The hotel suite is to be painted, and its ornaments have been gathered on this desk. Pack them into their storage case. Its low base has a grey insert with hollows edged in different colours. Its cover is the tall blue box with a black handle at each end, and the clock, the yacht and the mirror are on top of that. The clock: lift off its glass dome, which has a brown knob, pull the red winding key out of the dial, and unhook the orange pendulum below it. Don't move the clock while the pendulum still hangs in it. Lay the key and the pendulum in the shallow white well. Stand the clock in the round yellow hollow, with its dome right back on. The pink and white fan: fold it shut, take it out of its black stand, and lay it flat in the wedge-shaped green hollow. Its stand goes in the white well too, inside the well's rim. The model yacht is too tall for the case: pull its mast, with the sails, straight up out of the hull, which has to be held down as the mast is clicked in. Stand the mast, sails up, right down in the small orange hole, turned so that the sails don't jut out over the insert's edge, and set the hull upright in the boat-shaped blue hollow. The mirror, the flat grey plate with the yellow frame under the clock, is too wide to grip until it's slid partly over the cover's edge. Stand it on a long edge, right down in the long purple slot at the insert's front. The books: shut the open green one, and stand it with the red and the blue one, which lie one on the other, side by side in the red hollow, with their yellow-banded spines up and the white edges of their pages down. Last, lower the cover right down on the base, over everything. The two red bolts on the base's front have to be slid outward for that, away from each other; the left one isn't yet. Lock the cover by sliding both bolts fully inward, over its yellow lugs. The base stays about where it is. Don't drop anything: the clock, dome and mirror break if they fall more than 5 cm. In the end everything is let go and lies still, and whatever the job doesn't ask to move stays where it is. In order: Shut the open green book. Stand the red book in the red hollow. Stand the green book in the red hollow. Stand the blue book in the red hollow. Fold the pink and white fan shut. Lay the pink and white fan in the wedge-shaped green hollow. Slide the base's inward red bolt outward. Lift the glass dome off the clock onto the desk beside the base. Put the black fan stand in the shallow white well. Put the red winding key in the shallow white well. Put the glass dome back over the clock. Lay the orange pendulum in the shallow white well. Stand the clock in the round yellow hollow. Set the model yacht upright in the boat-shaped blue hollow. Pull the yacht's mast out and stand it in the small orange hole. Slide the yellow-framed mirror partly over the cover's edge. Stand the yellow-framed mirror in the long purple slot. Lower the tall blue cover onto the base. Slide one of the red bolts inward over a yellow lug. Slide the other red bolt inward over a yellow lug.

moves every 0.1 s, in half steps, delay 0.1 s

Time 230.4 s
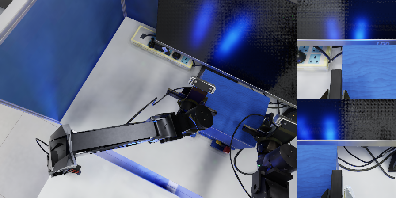C574 R598660277540541582590502456010 L541659306540542582589502455010

R496512495 L498514496501502497490
R496512495502502499490 L498514496
R496514495 L498514496501502497490
R496512495502502499490 L498514496501502497490
R496510495501502497490 L498512496503502496490
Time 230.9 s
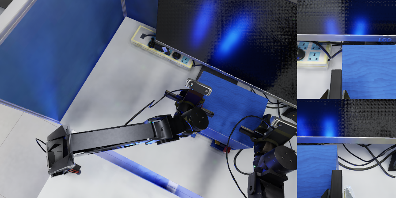C574 R597661277541540582590500455010 L540661306542540582589500455010

R496512495 L498512496
R497512495502502499490 L501510497502502499490
R501512497 L505510497
R504512498 L506510499
R504510498 L506508499
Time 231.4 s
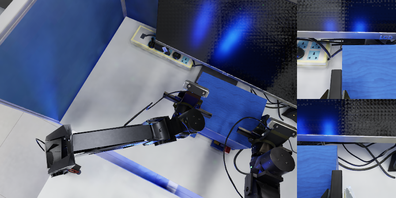C574 R596662276542538583589499455010 L540663305542538582589499454010

R504510498 L506508499
R502510499 L506508499
R502510499 L506508499
R502510499 L506508499
R502510499 L506506499
R502508499 L504504498
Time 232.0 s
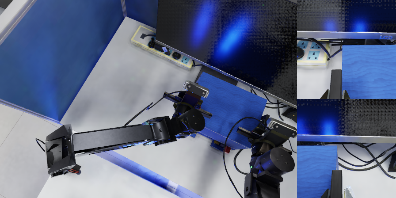C574 R597662276542537583589499455010 L540663305542538582589499454010

R500506500 L504504498
R500506500 L504506498
R502506499 L502504499
R501506497 L502504499
R501506497 L502504499
R502506499 L502504499
R502506499 L502504499
R501504497 L502504499
R501506497 L502504499
R502506499498500501524 L502504499500500500525
R502504499498500501524 L502504499500500500525
R499506498496500502518 L498504501501500502518
R498508496 L486504507503494505500
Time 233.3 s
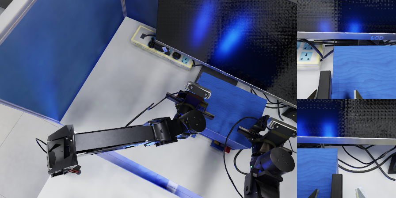C574 R597662277542536583589499455031 L542663304546537581587497451032

R485500469 L472494484500494504500
R472488447 L460484459500494504500
R466480434 L459472442
R475494457 L470478461
R474518455491490504500 L468500466500504504500
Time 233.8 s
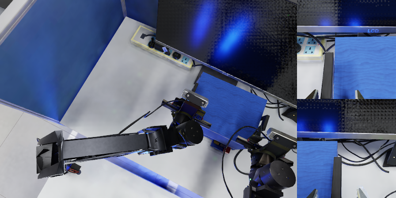C574 R593658268542536583589499455033 L538660296546538580587498451033

R467534445487482506500 L467516458497514508500
R459536438487476506500 L469512449496520506500
R459544442486472507500 L478514450496526506500
R460554444483470506500 L480522459496528506500
R460554450483470506500 L483524464496526506500
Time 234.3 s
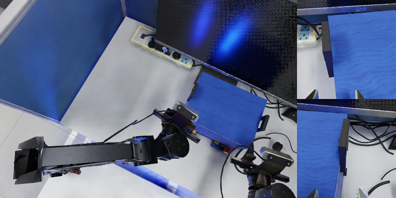C574 R586663255530543585595499468033 L531664285555543572580500440033

R463560456486472507500 L484522463496524506500
R465566459487474506500 L486522462496526506500
R463572460487476506500 L484526461496526506500
R473546475493482503500 L491516476498518505500
R481552489495490504466 L491526478500516504466
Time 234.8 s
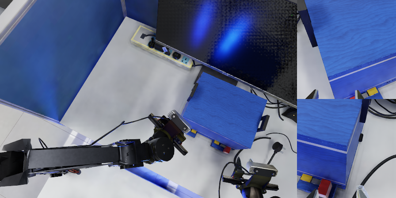C574 R580677245514552585599499485033 L528670277566549557566500425033

R488566497499494503466 L489540472498518505466
R490574498499496503481 L487550469496520506481
R493546503 L491532478499516503500
R495514504 L497528488500508500500
R496502502 L501530497
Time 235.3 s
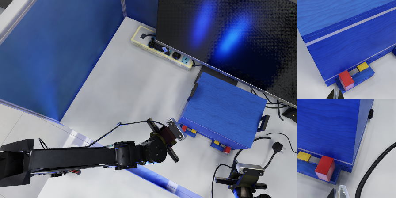C574 R578690243511554584599500487000 L525679271571553547556500417000

R496502500 L502536499
R493504499 L499534498
R493504499 L500524500
R495504498 L498520501
R495504498 L498518501
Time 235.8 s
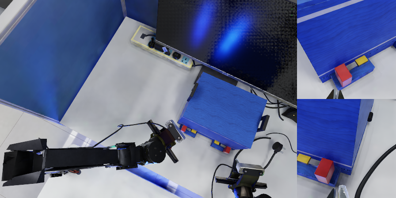C574 R578690244511553584599500487000 L526685270571553546555499416000

R496504500 L498520501
R497502499 L498520501
L496520502501502502500
L496512502
L496506502
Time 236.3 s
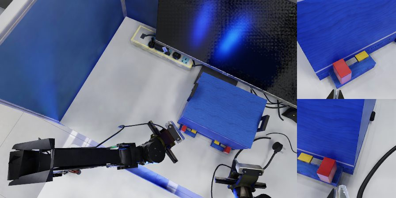C574 R578690244510553584599500488000 L526689270572553546554499416000

L496504502
L496506502
L496504502
L496504502
hold
hold
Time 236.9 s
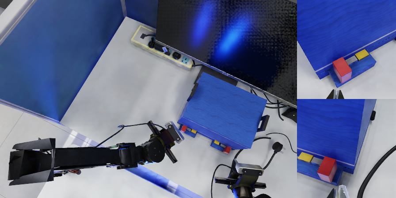C574 R578690244510553584599501488000 L526689270572553545554500416000

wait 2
R503516516 L510518517
R508532531 L522536532
R510532540 L533536526
R509520542506502495500 L538520515
R498506532506502495500 L538504495
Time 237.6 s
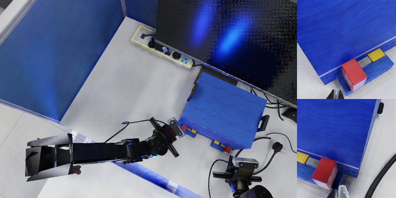C574 R577697248508555583599502490000 L529697275570554547555501417000

R491496522505502496500 L533498486
R485494516 L530496483
R478496515 L529496482
R480496514 L522496485
R486496511 L516496488
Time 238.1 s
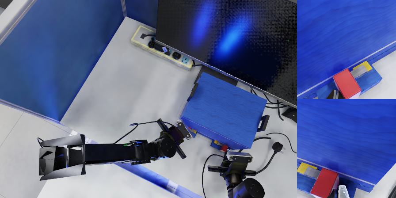C574 R574698253509554584599500489000 L535697273571553547554502416000

R490496507 L513496489
R492496506 L511496490
R494496505 L509496491
R494496505 L507496492
R494496505 L489490492
